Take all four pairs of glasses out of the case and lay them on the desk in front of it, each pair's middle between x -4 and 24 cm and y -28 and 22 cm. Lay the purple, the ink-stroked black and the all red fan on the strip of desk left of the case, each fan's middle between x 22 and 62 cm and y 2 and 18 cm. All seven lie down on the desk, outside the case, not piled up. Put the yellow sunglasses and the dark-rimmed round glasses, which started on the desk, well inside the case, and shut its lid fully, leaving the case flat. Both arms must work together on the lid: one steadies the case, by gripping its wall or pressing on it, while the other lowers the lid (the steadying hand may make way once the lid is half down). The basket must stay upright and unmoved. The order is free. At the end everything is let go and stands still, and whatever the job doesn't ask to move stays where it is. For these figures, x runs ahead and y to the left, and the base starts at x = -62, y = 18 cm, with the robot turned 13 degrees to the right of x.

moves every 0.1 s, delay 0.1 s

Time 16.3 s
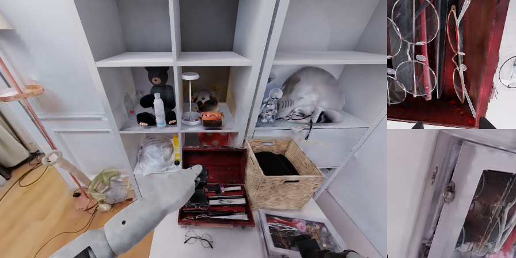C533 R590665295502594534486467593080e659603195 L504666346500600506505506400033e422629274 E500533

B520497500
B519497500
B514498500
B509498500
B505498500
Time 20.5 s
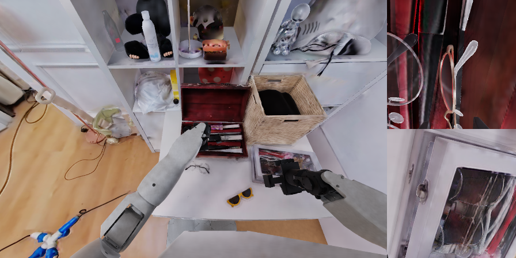C557 R585660296502594534487467593080e654599195 L503686340500599510512510401026e442647246 E500558

L501513500e516504489
L501511501e519505488
L504509499
L505508497
L501506500
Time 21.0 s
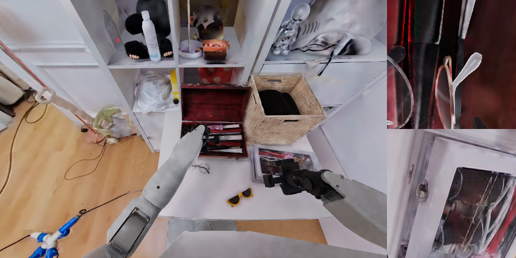C557 R585660296502594534487467593080e654599195 L503691340501600509511509401026e447649243 E500558

L500506501e511502493
L500504500e513502492
L504504499
L504504498
L501502501
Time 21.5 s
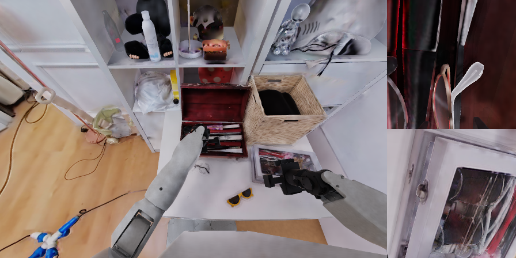C557 R585660296502594534487467593080e654599195 L503694340501600509512509401026e450649241 E500558

hold
L500499501501500500495
L500498501501500500495
L500499500500500500490
L500499500500500500490
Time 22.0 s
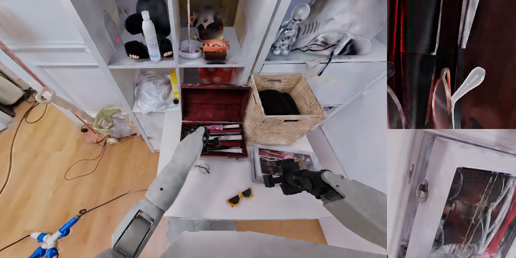C557 R585660296502594534487467593080e654599195 L503694340501600510512510401018e450649241 E500558

L500498500501500500491
L500499500500500500494
L500500499500500500495
hold
hold
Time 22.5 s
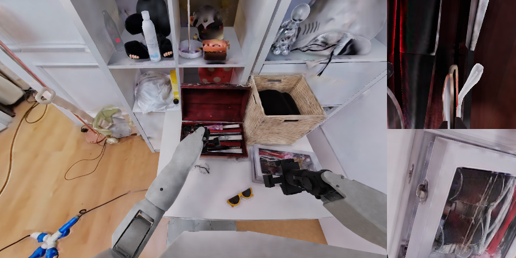C557 R585660296502594534487467593080e654599195 L503695340501600510512510401004e450649241 E500558

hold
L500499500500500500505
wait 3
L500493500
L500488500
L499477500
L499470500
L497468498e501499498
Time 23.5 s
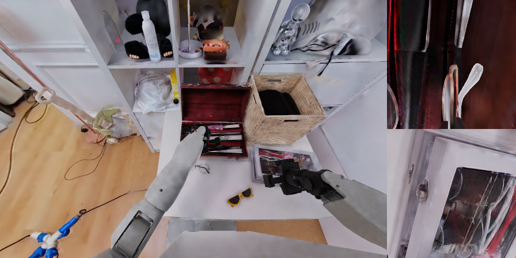C557 R585660296502594534487467593080e654599195 L504689338501600508510508401004e449650239 E500558

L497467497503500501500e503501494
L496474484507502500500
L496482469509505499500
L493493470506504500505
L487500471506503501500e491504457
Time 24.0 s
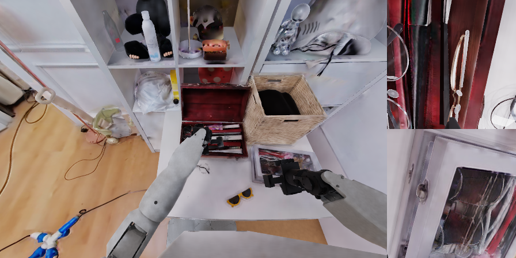C557 R585660296502594534487467593080e654599195 L502677330502598519507519402000e446651233 E500558

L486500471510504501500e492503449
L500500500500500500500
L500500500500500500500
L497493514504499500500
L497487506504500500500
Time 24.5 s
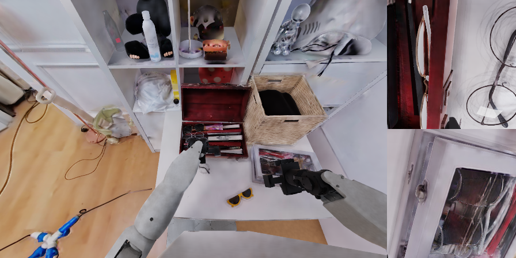C557 R585660296502594534487467593080e654599195 L499676328502596527506527404000e445652223 E500558

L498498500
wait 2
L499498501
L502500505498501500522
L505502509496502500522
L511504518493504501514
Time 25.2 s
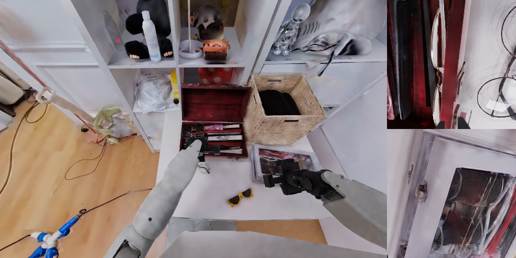C557 R585660296502594534487467593080e654599195 L498678328501597524504524403020e445651226 E500558

L514502522491504501500
L515500522492504500500
L510497515497502500500
L507502509497501500500
L506506505495501500500
